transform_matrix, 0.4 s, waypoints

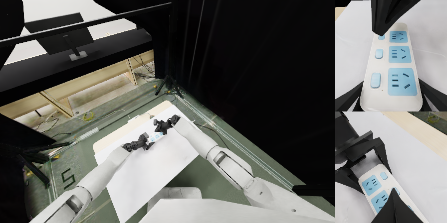R 549 158 75, -8 75 -65, 100 3 -9, 0. L 504 197 18, 52 -68 -51, -79 -61 0, 71. Base. Camera 161 61 903, 57 0 -82, 0 -100 -1
right matrix: 0.046 0.996 -0.079 0.549 0.655 0.029 0.755 0.158 0.754 -0.086 -0.651 0.075; gripper: 0.000
left matrix: 0.307 -0.794 0.524 0.504 -0.405 -0.607 -0.683 0.197 0.861 -0.002 -0.508 0.018; gripper: 0.071
base: 0.000 0.000 0.000

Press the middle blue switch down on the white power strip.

right matrix: 0.045 0.996 -0.075 0.551 0.657 0.027 0.754 0.157 0.753 -0.084 -0.653 0.072
left matrix: 0.312 -0.791 0.526 0.504 -0.406 -0.612 -0.679 0.197 0.859 -0.001 -0.512 0.016; gripper: 0.029
